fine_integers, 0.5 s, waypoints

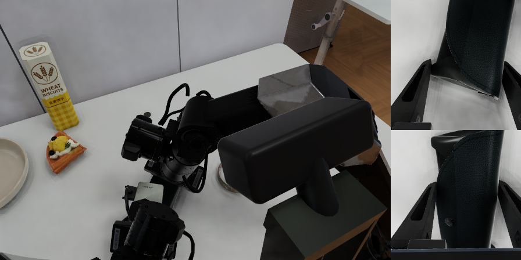R 312 -7 24, 39 6 -92, -67 -67 -33, 63. L 242 66 17, 68 -31 -66, -51 -85 -13, 72. Camera -25 105 565, 60 -31 -74, -46 -89 0
31188,-704,2437,-26413,11531,-5037,6349,24230,6599,1732,26524,-8193,12423,7171

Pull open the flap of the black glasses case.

30140,-1727,2263,-24725,11157,-5666,978,24086,6694,1517,26538,-8330,12335,6424
